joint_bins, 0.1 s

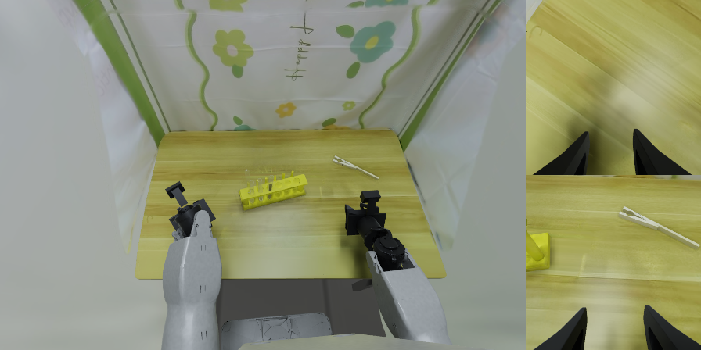R joints 27 -7 1 111 -8 -28 -4, 448 -247 124, 82 -1 -57, -1 -100 0, 44. L joints -14 -3 -1 -111 46 54 -59, 452 242 135, 41 24 -88, 51 -86 1, 34. Torso joints -160. Base. Head -5 60. Camera 163 54 865, 49 -4 -87, -8 -100 0

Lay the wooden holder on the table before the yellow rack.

128 128 128 128 128 128 128 128 128 128 128 128 128 128 128 98 128 132 129 128 128 128
